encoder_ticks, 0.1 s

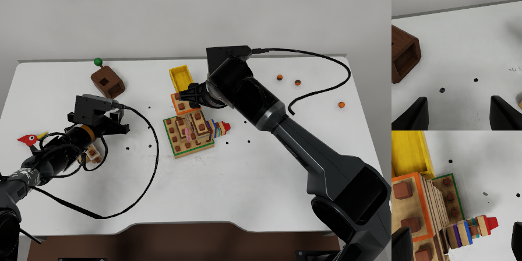R joints 43 110 -108 -16 68 40, 382 -39 252, 46 7 -89, 8 -100 -5, 70. L joints -1 92 -40 44 -20 -37, 410 234 148, 78 -27 -56, -29 -95 6, 45. Camera -1 4 850, 44 0 -90, -2 -100 -1
2532,3303,824,1866,2823,2502,70,2034,3091,1598,2553,1826,1624,45

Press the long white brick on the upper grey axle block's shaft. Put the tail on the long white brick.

2489,3289,869,1863,2824,2561,69,2003,3047,1616,2542,1930,1534,46
